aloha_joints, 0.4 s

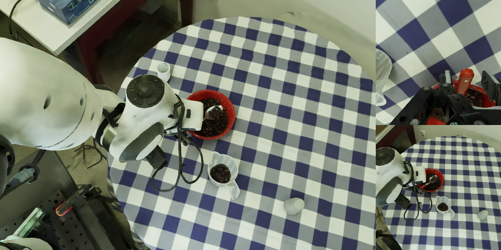R joints 12 22 -4 -143 -3 176 9, 505 69 83, 17 0 -98, -6 100 -1, 45. Camera 346 -188 928, 21 29 -93, 80 -60 0
[0.212, 0.386, -0.076, -2.495, -0.044, 3.063, 0.152, 0.51]

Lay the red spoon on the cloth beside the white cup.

[0.189, 0.424, -0.056, -2.459, -0.034, 3.064, 0.146, 0.05]
